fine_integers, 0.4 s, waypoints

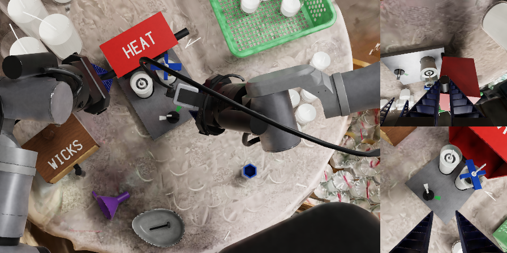R 406 -79 97, 45 35 -82, 78 -60 17, 41. L 523 74 135, 27 -36 -89, 96 13 23, 17. Camera 184 30 1044, 18 -8 -98, -41 -91 0
40612,-7903,9654,-25668,-13434,-9001,4123,52270,7416,13521,18141,19731,-1241,1692

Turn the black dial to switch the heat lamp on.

40612,-7903,9654,-25668,-13434,-9001,3989,47935,6972,11296,18176,19676,-1232,0
